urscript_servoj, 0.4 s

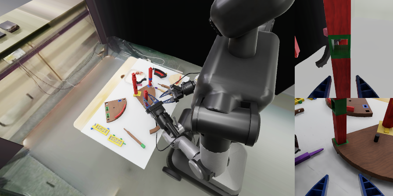R joints 13 -38 50 -106 80 10 2, 245 -47 61, 68 58 -45, 64 -77 0, 40. L joints 15 14 -34 -83 6 -44 -82, 324 39 168, 88 -44 16, 45 89 0, 33. Camera 104 436 910, 24 -45 -86, -88 -47 0
servoj([0.2299, -0.6692, 0.8665, -1.8480, 1.4043, 0.1795, 0.0282]) # right
rq_move(156) # right
servoj([0.2636, 0.2469, -0.5887, -1.4444, 0.1064, -0.7736, -1.4294]) # left
rq_move(173) # left

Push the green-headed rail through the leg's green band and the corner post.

servoj([0.4545, 0.3279, -0.5812, -1.6823, 0.0814, -0.6843, -1.3515]) # left
rq_move(130) # left
